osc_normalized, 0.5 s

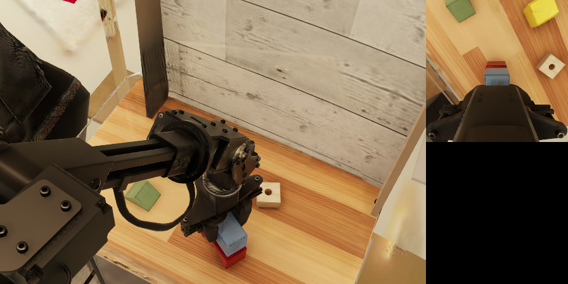R 246 -45 60, 1 0 -100, 84 -54 1, 27. Camera -12 -155 636, 51 24 -83, 43 -90 0

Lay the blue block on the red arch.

[-0.001, -0.029, -0.035, 0.000, 0.000, 0.000, 0.35]
